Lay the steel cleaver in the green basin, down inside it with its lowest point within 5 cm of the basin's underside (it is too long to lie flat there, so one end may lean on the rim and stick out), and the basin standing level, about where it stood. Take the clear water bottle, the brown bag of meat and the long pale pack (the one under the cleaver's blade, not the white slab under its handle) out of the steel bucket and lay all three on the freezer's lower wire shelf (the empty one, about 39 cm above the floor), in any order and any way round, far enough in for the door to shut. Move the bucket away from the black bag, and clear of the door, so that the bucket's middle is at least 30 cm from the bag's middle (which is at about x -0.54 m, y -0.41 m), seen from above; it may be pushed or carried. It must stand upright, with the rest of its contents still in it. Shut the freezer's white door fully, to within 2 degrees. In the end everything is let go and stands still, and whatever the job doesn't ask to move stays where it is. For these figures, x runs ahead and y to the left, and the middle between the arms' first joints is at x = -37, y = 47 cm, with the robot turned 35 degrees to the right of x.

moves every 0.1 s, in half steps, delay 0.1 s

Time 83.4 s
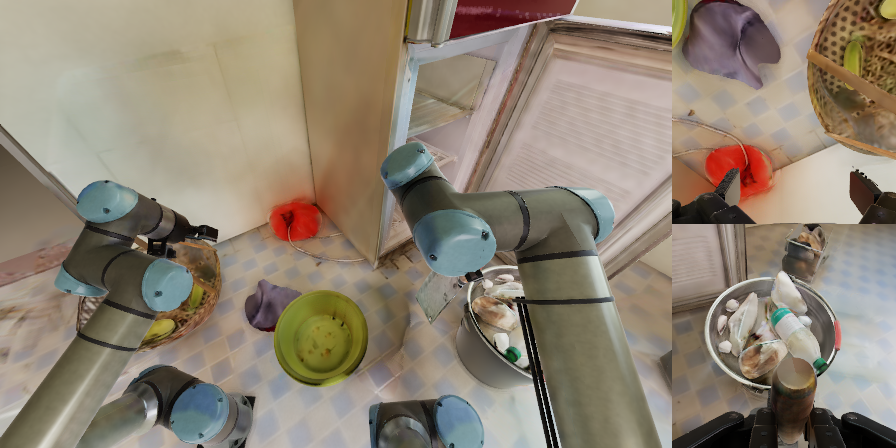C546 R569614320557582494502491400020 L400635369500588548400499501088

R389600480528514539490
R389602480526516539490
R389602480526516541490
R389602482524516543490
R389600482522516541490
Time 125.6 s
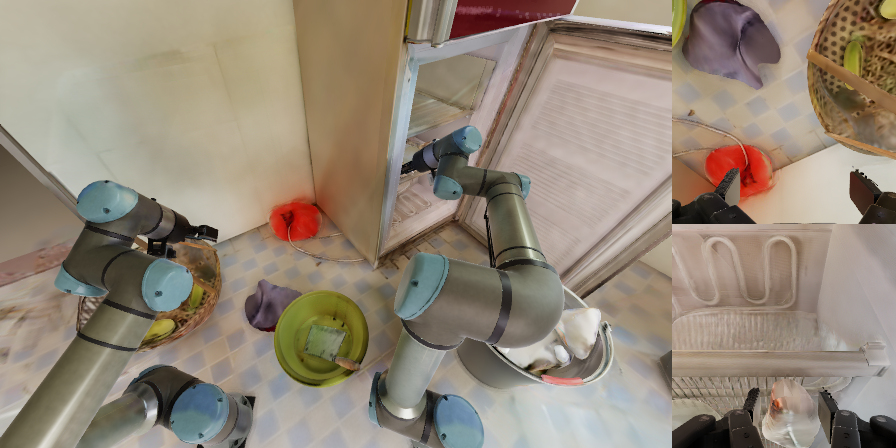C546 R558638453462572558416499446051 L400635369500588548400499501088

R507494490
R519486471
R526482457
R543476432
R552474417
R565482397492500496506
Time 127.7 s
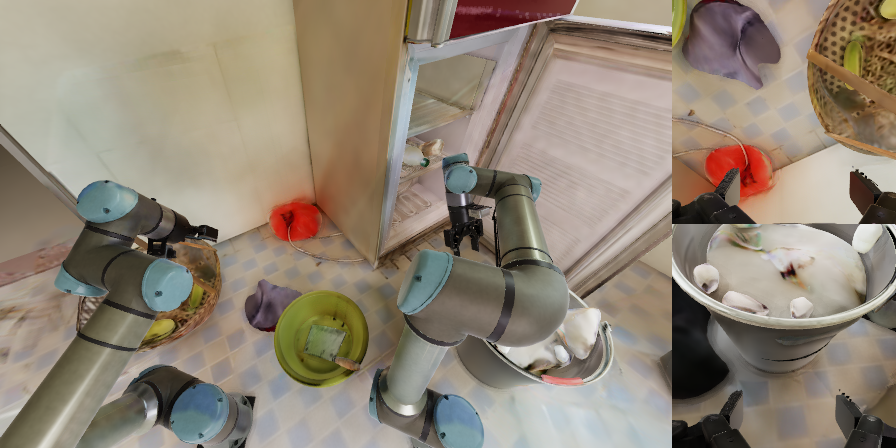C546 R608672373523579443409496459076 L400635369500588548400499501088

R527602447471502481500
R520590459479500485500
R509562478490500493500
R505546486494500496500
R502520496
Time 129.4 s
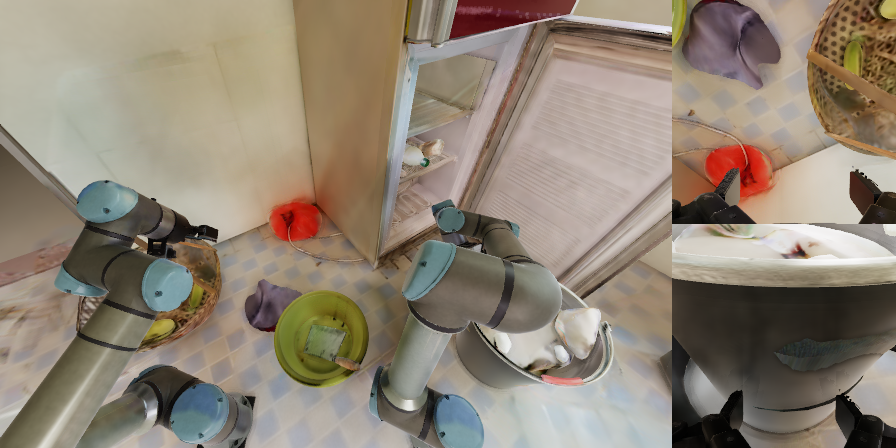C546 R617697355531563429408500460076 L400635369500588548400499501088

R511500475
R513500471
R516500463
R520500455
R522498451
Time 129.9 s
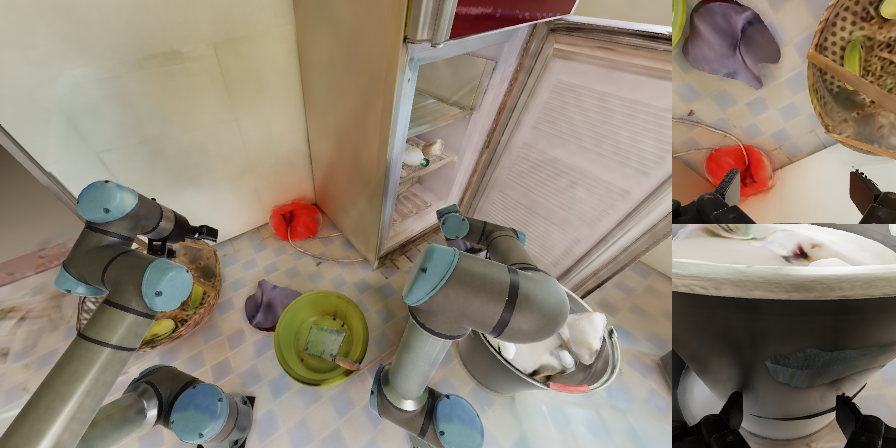C546 R620697349531563429408500460077 L400635369500588548400499501088

R525498443
R525498441
R527500437
R527498439
R529498436
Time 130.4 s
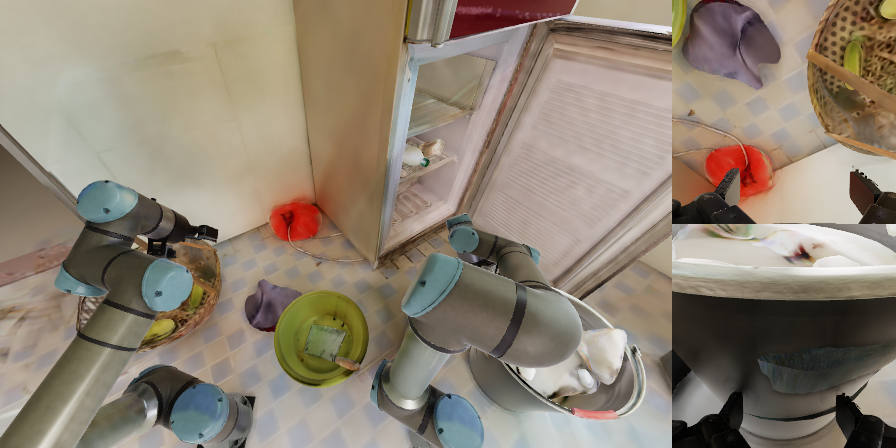C546 R625697336531563429408500460077 L400635369500588548400499501088

R527498437
R527500437
R527500437
R527500437
R527498437
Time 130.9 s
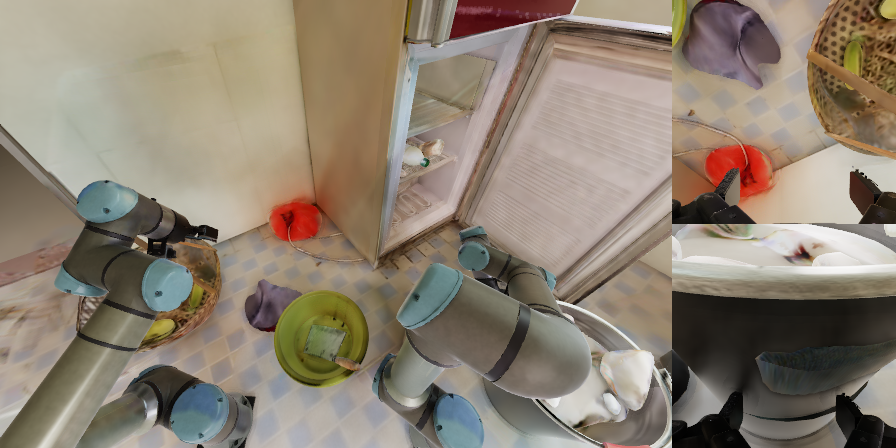C546 R631697323531563429408500460077 L400635369500588548400499501088

R527498437
R529498438
R527500437
R527500437
R525500439
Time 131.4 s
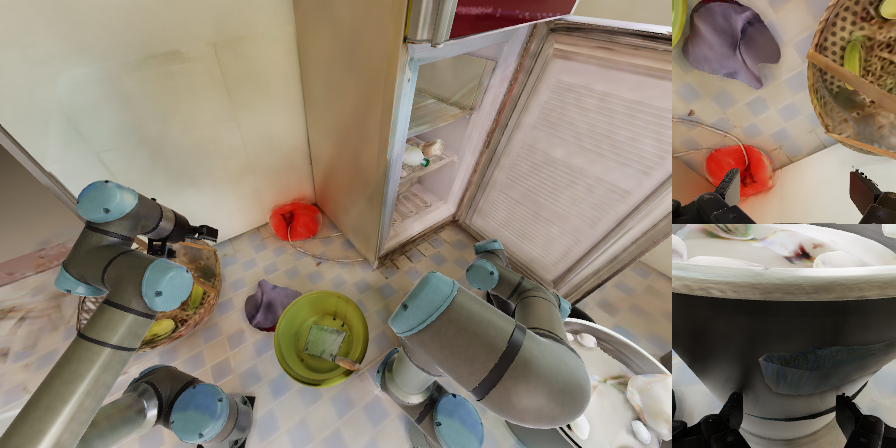C546 R637697309532563429409500460077 L400635369500588548400499501088

R525498443
R520498453
R516498461
R511500475
R507500482
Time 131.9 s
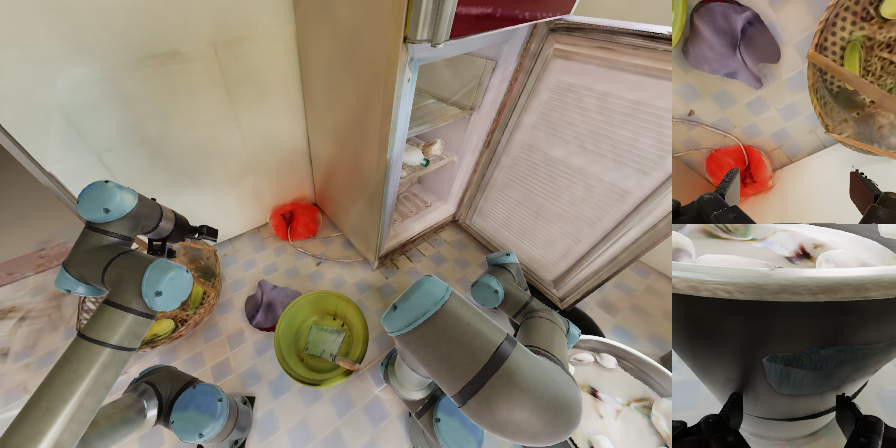C546 R642697298531563429409500460077 L400635369500588548400499501088

R504500492
R502500494
hold
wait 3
R496494506
R493490512
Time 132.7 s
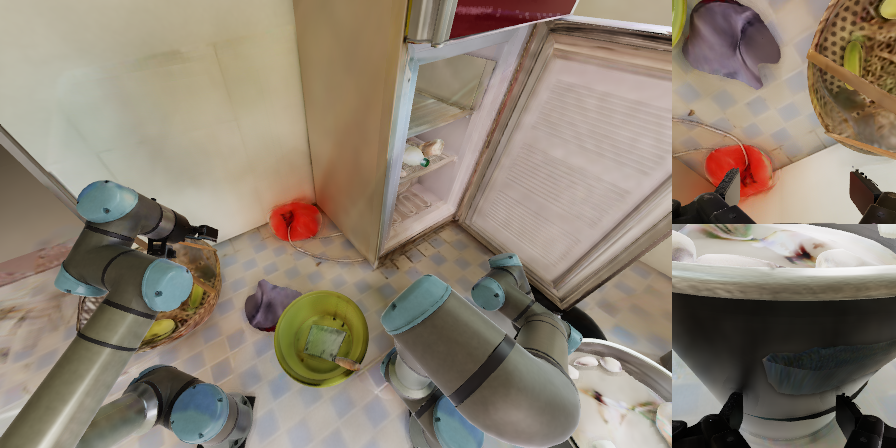C546 R643697297531563429408500460077 L400635369500588548400499501088

R491474526502500502478
R492464536502498504478
R503436550507492512460
R513420553509486520466
R533396550514476533460
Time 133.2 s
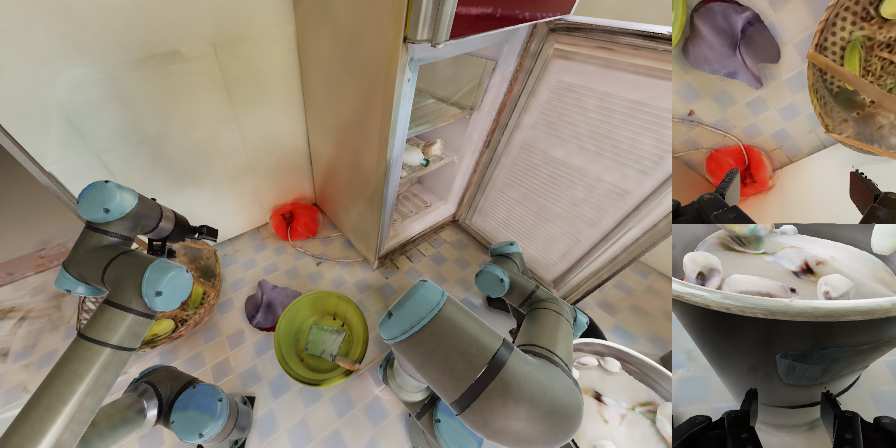C546 R642688304531566431410497457048 L400635369500588548400499501088

R546388546516470543460
R566390541525460551474
R576398540531456554487
R590422539539452554500
R598438541541454552500
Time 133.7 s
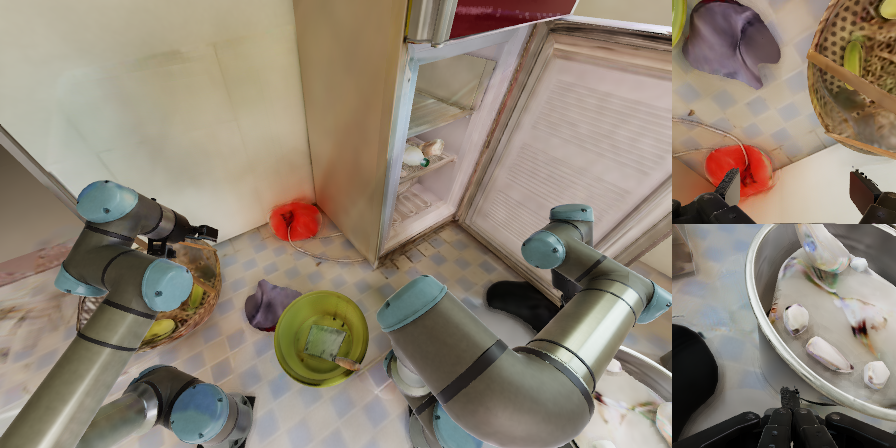C546 R655665314520585452430478432000 L400635369500588548400499501088

R610468538547452548500
R616478538550452545500
R622490538556452541500
R622488540558452537500
R622490540562452531500
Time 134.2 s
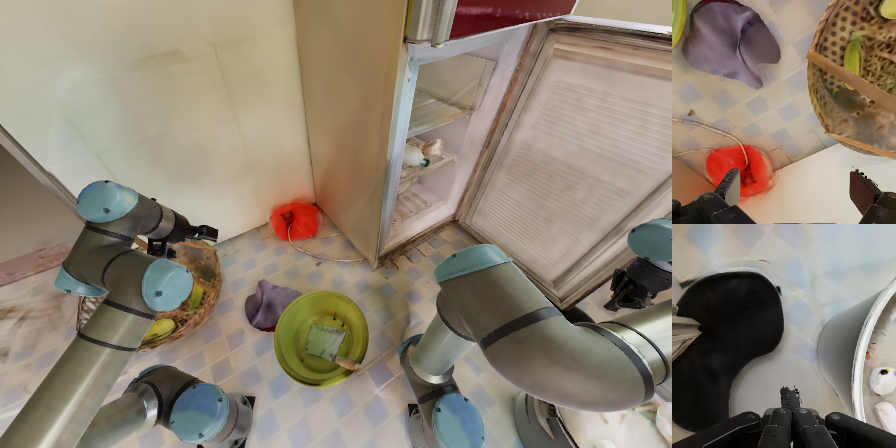C546 R680658323496600492469491405000 L400635369500588548400499501088

R622490540564452529500
R624496542565452523500
R625500546567452517500
R625506556567454509500
R625508562566454505500
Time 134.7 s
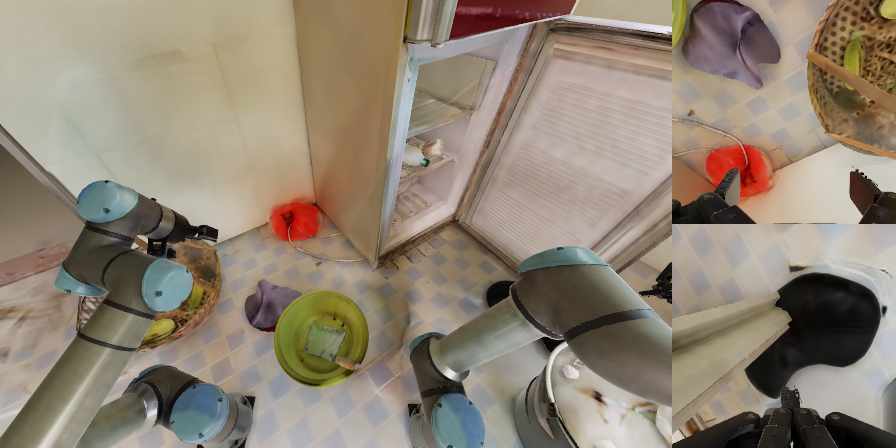C546 R708656333473590535504537407000 L400635369500588548400499501088

R614514574562456497500
R602518583560460493500
R572516584548468492500
R554512579538474492500
R527508559522484495500
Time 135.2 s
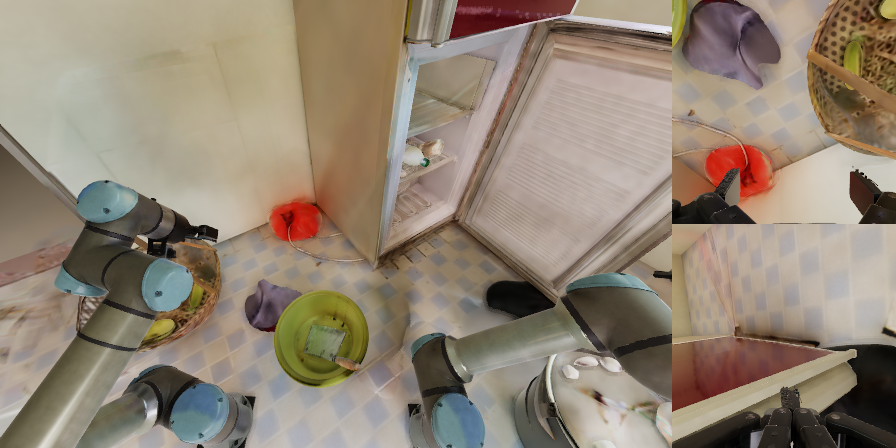C546 R730659350460569561530572438000 L400635369500588548400499501088

R518508543514492495500
R505504522506498498500
R503502510
hold
hold
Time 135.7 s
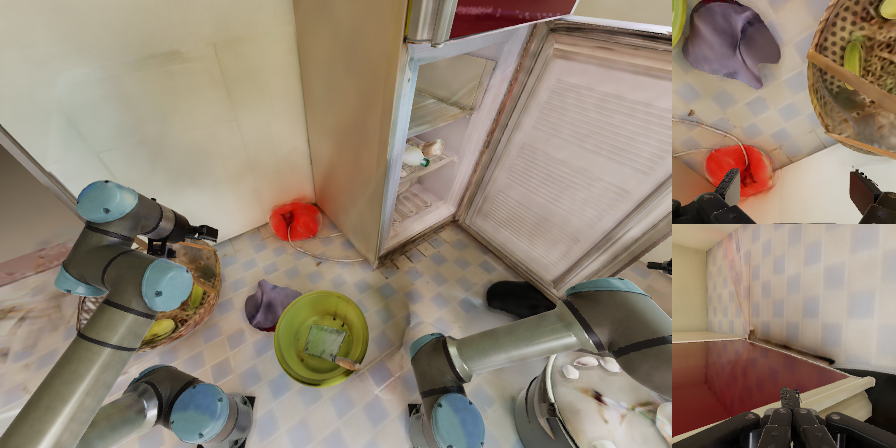C546 R734660357458564564535577446000 L400635369500588548400499501088

hold
R493500510500498500500
R485498521500496500500
R466500544500490500500
R455500558500486500500
R441500565500482500500
R437498559500484500500
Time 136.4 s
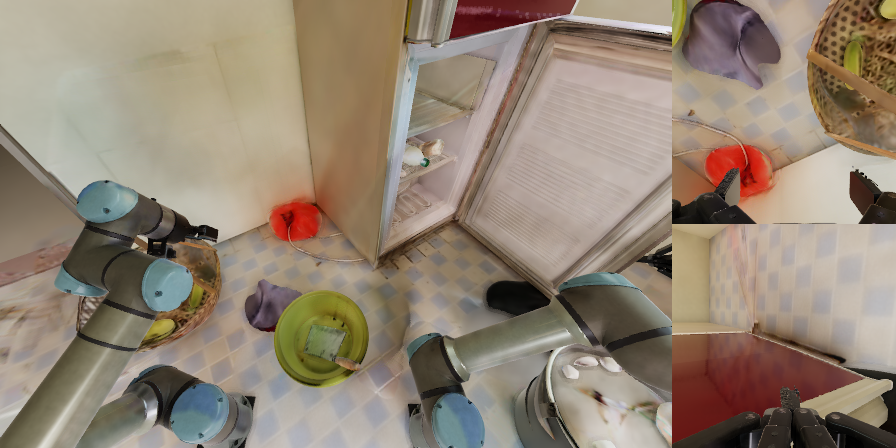C546 R728660365454564561539577449000 L400635369500588548400499501088

R438498535500488500500
R441500515500492500500
R441500489
R437500479500500500500
R424498464500506500500
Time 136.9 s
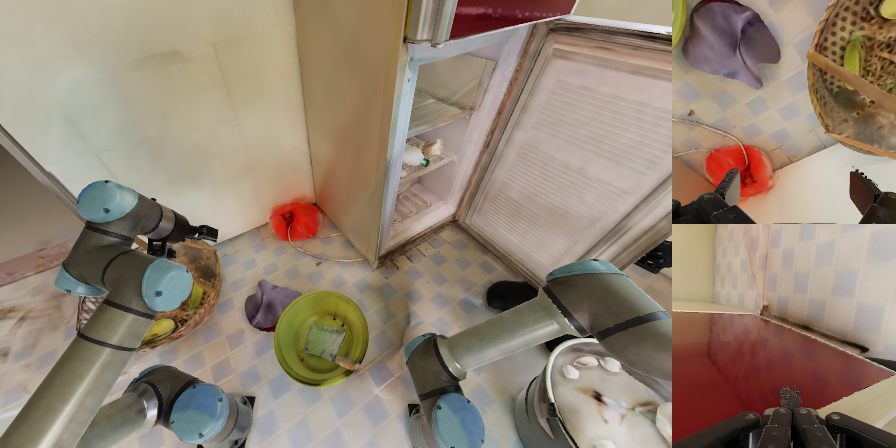C546 R714661371449564558542577452000 L400635369500588548400499501088

R416498456500508500500
R399500453500510500500
R391498454500510500500
R382498456500512500500
R380498460500512500500
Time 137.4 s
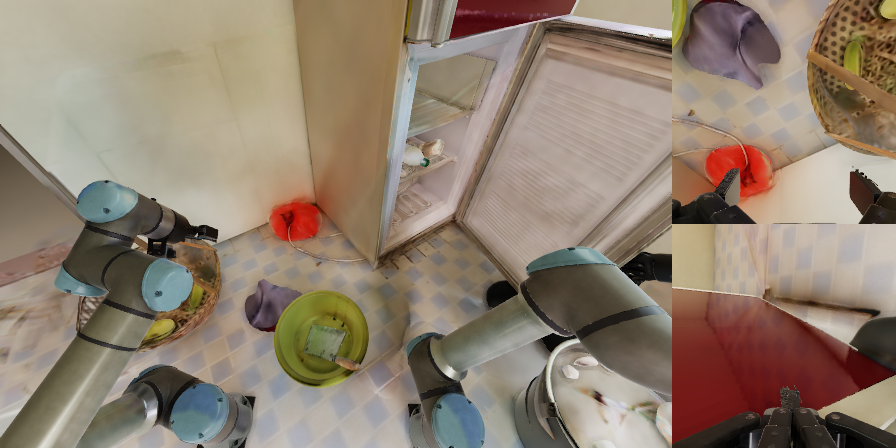C546 R693661361453564561539577449000 L400635369500588548400499501088

R378500466500512500500
R376500470500512500500
R375500478500512500500
R373500485498512500500
R371500493498512500500
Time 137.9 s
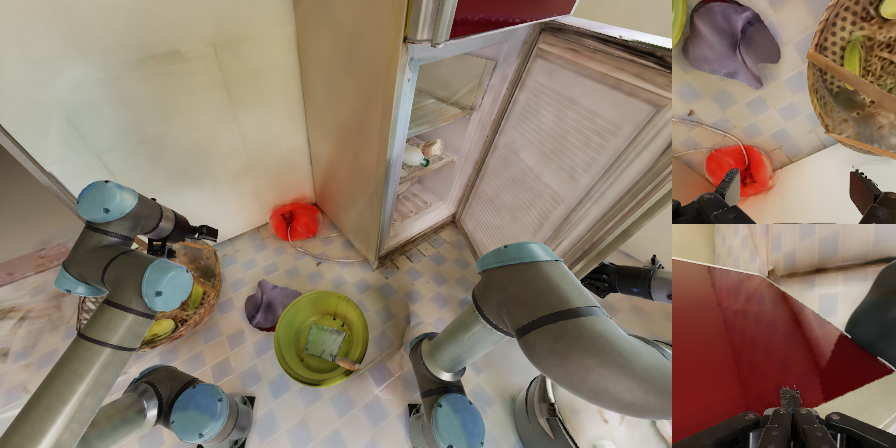C546 R665661354459564565534577446000 L400635369500588548400499501088

R372500497500512500500
R372500505500512500500
R374502508500512500500
R375502516500512500500
R373502521500512500500
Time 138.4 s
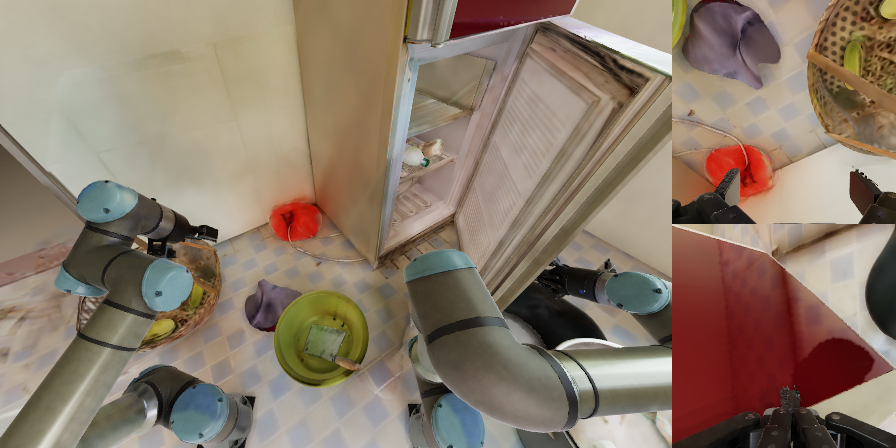C546 R636661355465564568529577442000 L400635369500588548400499501088

R375500528500512500500
R376500534500512500500
R380502542500512500500
R378502546500512500500
R384502550500512500500
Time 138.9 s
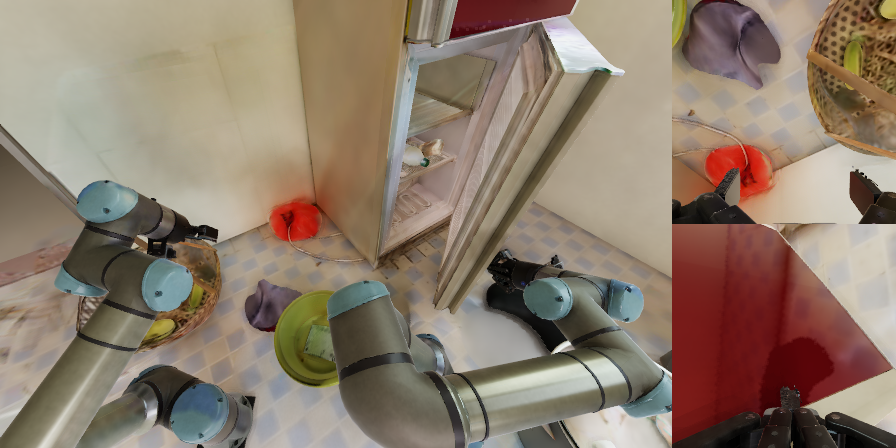C546 R608661362472564571523576440000 L400635369500588548400499501088

R389502552500512500500
R403502553500510500500
R412502551500510502500
R428502546500508502500
R434502543500508502500
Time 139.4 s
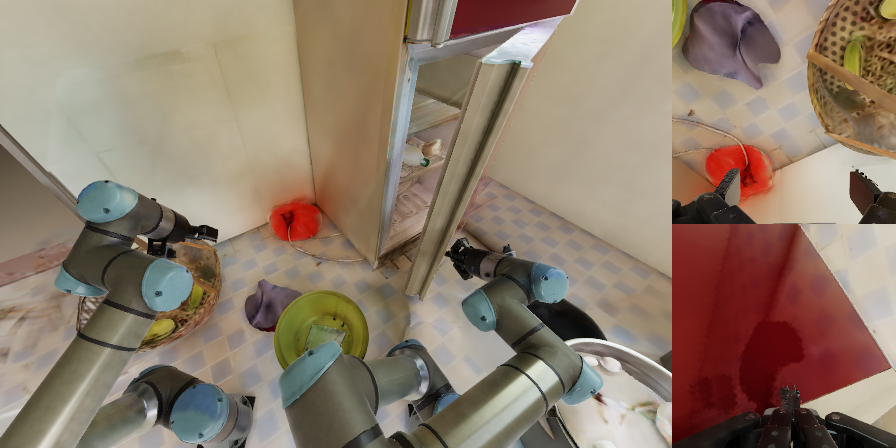C546 R585661374478564574518577438000 L400635369500588548400499501088

R442502543500506500500
R444502543500506500500
R448502545498506500500
R448504545498506502500
R454502542498506500500
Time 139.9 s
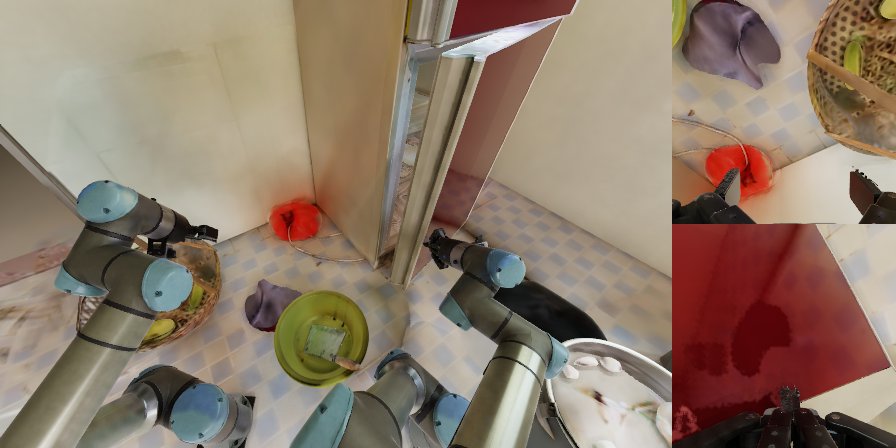C546 R572662383482564574515577438000 L400635369500588548400499501088

R460500538500506500500
R468500534
R471500530500504500500
R475500527
R477500525500504500500
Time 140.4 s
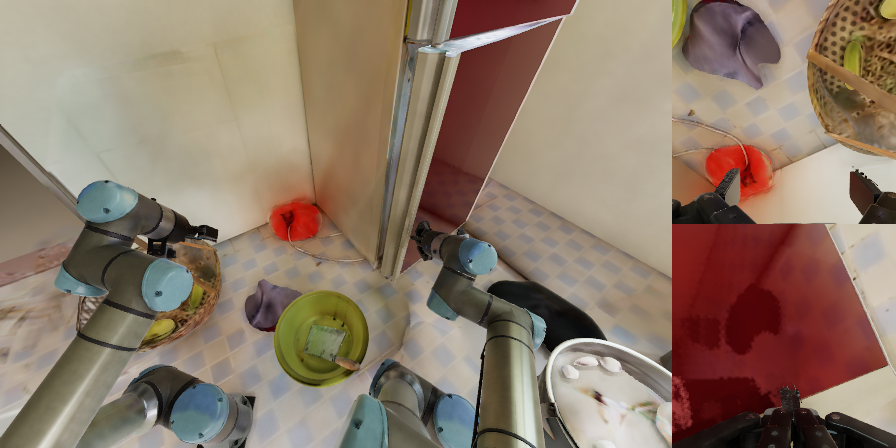C546 R564662391485565575513576437000 L400635369500588548400499501088

R481500521
R483500519
R489498515500502500500
R493500510
R498498504
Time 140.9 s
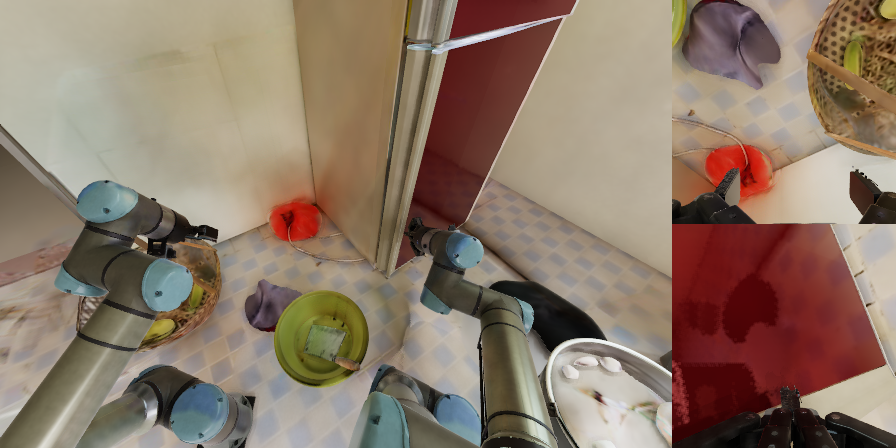C546 R560662395486565575512576437000 L400635369500588548400499501088

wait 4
R498500502
R496500504
R496500506
R498500506
R498500504500502500500
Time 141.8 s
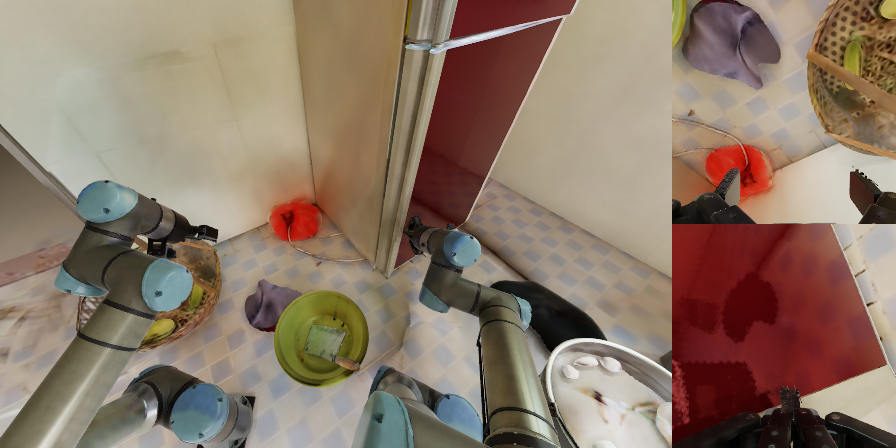C546 R559662396486565575511576436000 L400635369500588548400499501088

R496500504
R496500504
R496500504
R496500504
R496498504
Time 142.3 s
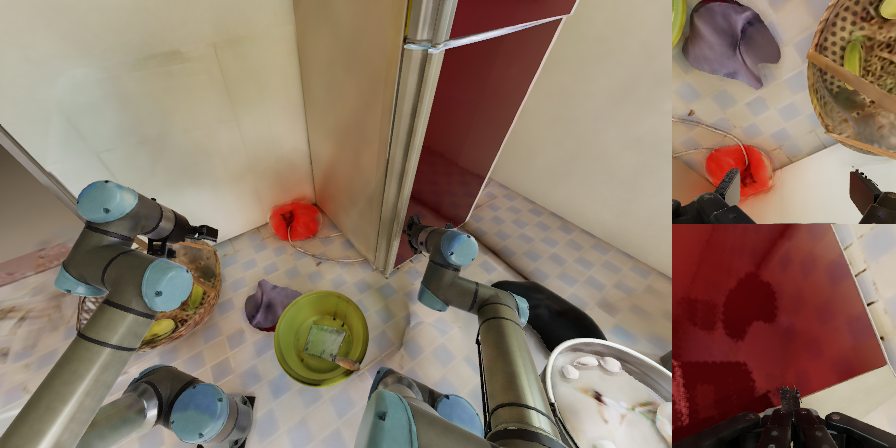C546 R559662397487565575511576436000 L400635369500588548400499501088

R496500504500502500500
R500500500
hold
hold
hold
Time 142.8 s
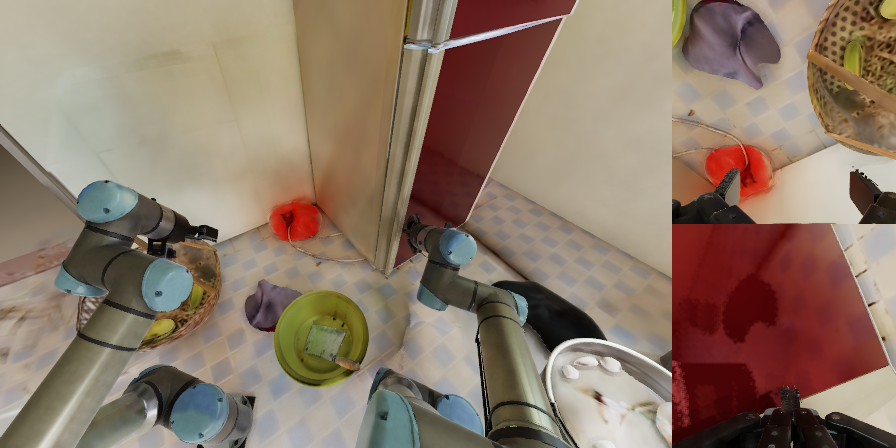C546 R558662398488565575510576436000 L400635369500588548400499501088

hold
hold
R502496494500498500514
R505490486500498500508
R514478467500500500528
R520472455500502500517
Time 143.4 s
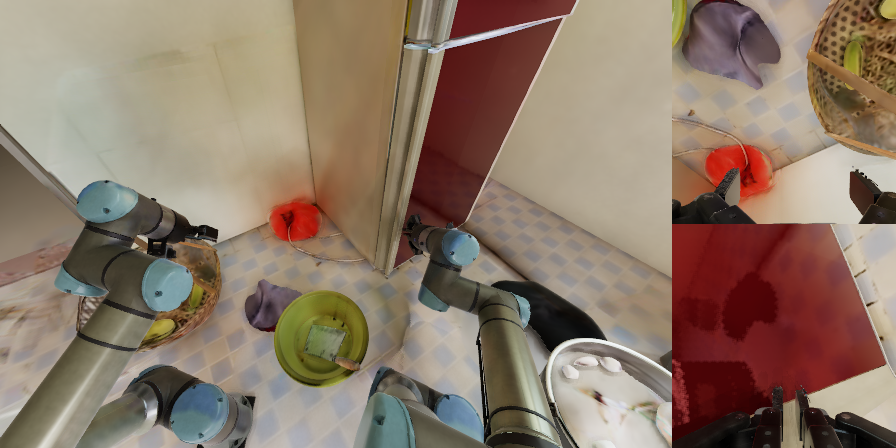C546 R559661396487565575511576436011 L400635369500588548400499501088

R525462441500500500540
R527458435500500500536
R529458434500500500540
R527462441500500500537
R520472459500500498534
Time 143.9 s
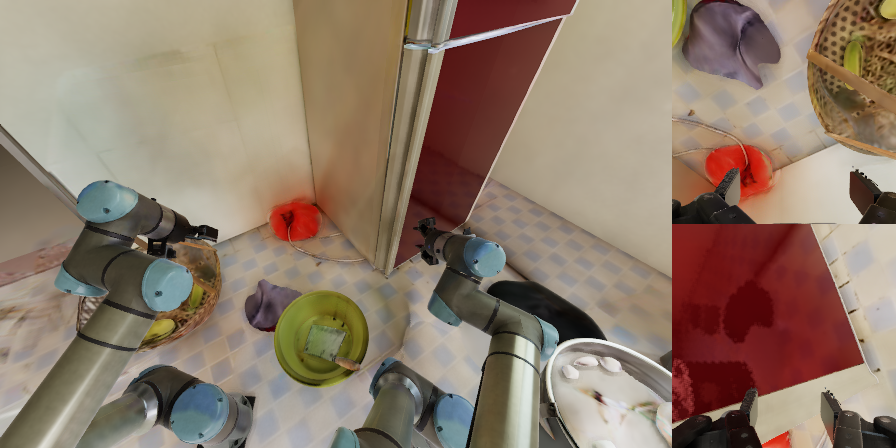C546 R565653383487565575510576436060 L400635369500588548400499501088

R513476471502500498522
R505488490502500500510
R504492496
hold
hold
